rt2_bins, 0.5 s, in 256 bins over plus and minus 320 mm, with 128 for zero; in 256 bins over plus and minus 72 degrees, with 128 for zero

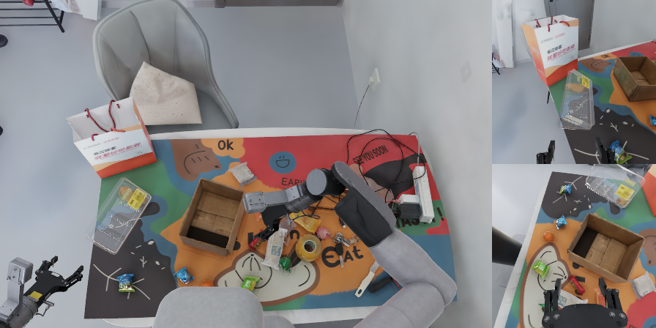R 340 -78 214, -11 59 -80, 99 17 -2, 65. L 253 434 167, 74 -29 -60, -38 -92 -2, 70. Camera 47 -30 1237, 42 -2 -91, -4 -100 1

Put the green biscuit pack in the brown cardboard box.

0 136 123 134 127 127 129 21 128 128 128 128 128 128 0
